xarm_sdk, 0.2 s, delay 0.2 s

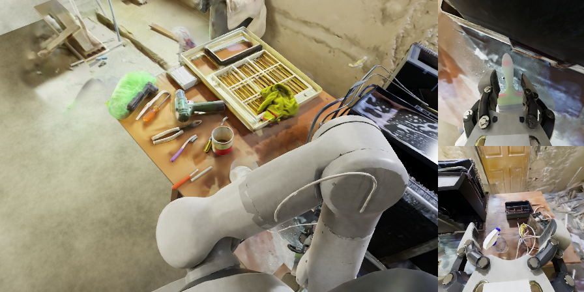R 457 -349 401, 93 26 -27, 26 -96 -1, 126. L 328 202 48, 46 44 -77, 69 -72 0, 46. Camera -22 79 865, 20 52 -83, 93 -36 0
right.set_servo_cartesian([457.1, -348.7, 401.0, -178.8, -74.5, 14.2])
right.set_gripper_position(850)
left.set_servo_cartesian([327.9, 202.4, 47.9, -179.9, -39.9, 43.8])
left.set_gripper_position(308)

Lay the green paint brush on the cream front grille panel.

left.set_servo_cartesian([325.8, 205.3, 30.6, -180.1, -39.7, 44.1])
left.set_gripper_position(307)
